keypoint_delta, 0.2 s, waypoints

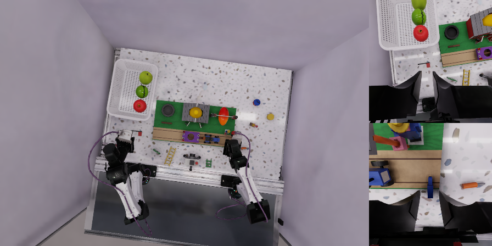R 268 1400 -105, 2 93 38, 99 2 -10, 43. L -292 1191 -31, 18 65 74, 97 1 -25, 27. Camera 1429, -1 100 4, 100 1 0

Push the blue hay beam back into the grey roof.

R501501500540501496456499505 L500500500
